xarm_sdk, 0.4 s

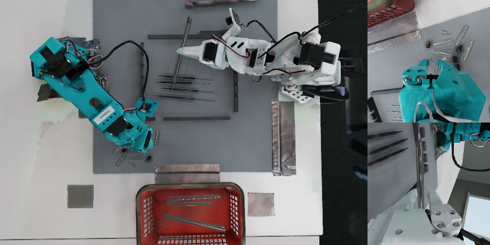R 37 6 62, 14 90 -41, 6 40 91, 9. L -158 69 32, -23 -20 -95, 18 95 -24, 14. Camera -117 -19 865, 1 2 -100, 5 -100 -2
right.set_servo_cartesian([36.8, 5.6, 62.5, 114.0, 0.1, 170.9])
right.set_gripper_position(66)
left.set_servo_cartesian([-158.3, 69.2, 32.3, -165.9, -10.7, 166.6])
left.set_gripper_position(107)

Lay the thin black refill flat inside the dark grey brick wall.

right.set_servo_cartesian([37.0, 5.5, 62.5, 114.0, 0.1, 170.8])
right.set_gripper_position(0)
left.set_servo_cartesian([-124.3, 56.2, 56.0, -153.8, -11.5, 161.6])
left.set_gripper_position(134)
